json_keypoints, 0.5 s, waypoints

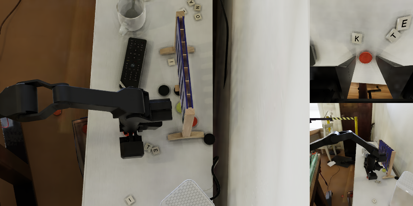R 473 -87 13, -8 1 -100, -19 -98 0, 49. Camera 437 -463 1430, 9 29 -95, 96 -29 0
{"arm": {"points": [482.1, -88.4, 132.3, 479.2, -52.9, 12.6, 466.1, -120.6, 12.7]}}

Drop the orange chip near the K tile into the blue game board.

{"arm": {"points": [481.3, -88.8, 133.3, 476.1, -66.8, 13.7, 468.2, -107.6, 13.7]}}
